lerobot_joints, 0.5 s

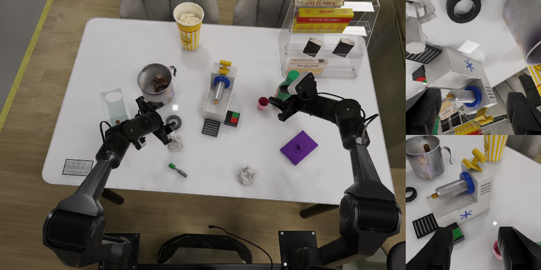R joints -5 102 -83 61 47 -81, 461 -176 241, 55 65 -53, 76 -65 0, 38. L joints -10 94 -63 -36 29 -106, 402 174 179, 62 -35 -70, 73 59 36, 56. Camera 13 40 978, 38 1 -92, 6 -100 1
{"right_j1.pos": -5.2, "right_j2.pos": 101.6, "right_j3.pos": -83.0, "right_j4.pos": 61.0, "right_j5.pos": 47.5, "right_j6.pos": -81.3, "right_grip.pos": 43, "left_j1.pos": -10.2, "left_j2.pos": 93.7, "left_j3.pos": -63.4, "left_j4.pos": -35.8, "left_j5.pos": 29.0, "left_j6.pos": -105.6, "left_grip.pos": 63}

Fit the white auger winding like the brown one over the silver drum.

{"right_j1.pos": -5.2, "right_j2.pos": 101.6, "right_j3.pos": -83.0, "right_j4.pos": 61.0, "right_j5.pos": 47.5, "right_j6.pos": -81.3, "right_grip.pos": 43, "left_j1.pos": -8.2, "left_j2.pos": 87.6, "left_j3.pos": -47.1, "left_j4.pos": -58.9, "left_j5.pos": 29.3, "left_j6.pos": -105.1, "left_grip.pos": 47}
